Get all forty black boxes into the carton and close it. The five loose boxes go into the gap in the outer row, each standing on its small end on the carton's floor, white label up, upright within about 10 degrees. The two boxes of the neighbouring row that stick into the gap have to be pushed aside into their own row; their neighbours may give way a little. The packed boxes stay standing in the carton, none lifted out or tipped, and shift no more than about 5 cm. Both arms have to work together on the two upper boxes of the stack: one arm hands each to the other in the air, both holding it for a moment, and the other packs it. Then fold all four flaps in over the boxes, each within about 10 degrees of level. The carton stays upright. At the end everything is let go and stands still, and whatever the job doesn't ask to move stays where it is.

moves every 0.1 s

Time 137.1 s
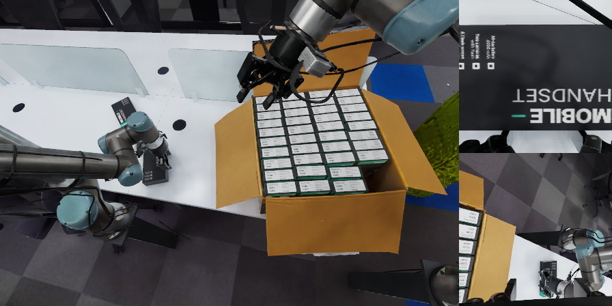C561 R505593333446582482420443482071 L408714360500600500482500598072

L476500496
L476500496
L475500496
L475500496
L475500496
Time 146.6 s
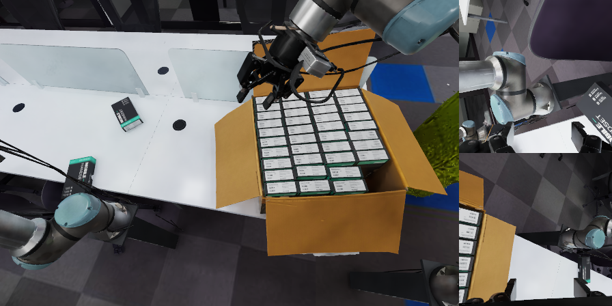C561 R505593333446582482420443482071 L284641328564562455455578544072

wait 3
L498510502500498499500
L494534506497494495500
L489570510492487489500
L488609510487480482500
L491642506483475477500
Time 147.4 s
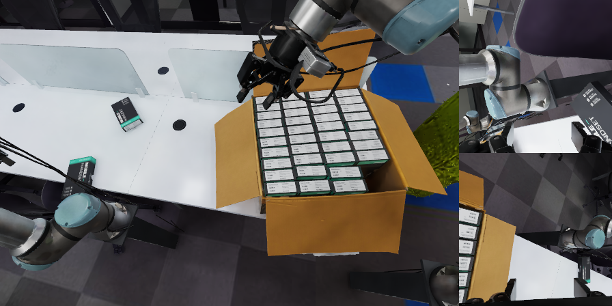C561 R505593333446582482420443482071 L282655330572555458458583536072

L495618502486479481500
L504629494485477479500
L513628487485477479500
L513601488488481483500
L518595485488482484500
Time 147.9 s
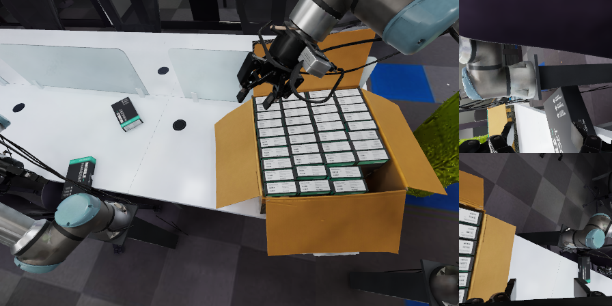C561 R505593333446582482420443482071 L282693329590531470472595514072

L517573487490486488500
L514551490493490491500
L510532493496494494500
L506517496498497497500
L503508498
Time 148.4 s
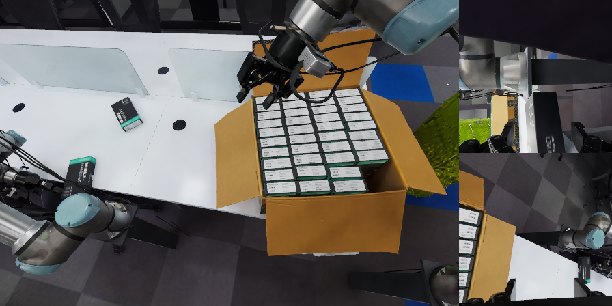C561 R505593333446582482420443482071 L286707326595521477479598505072

L502504499
L501502500
hold
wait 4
L505501499
L511502497
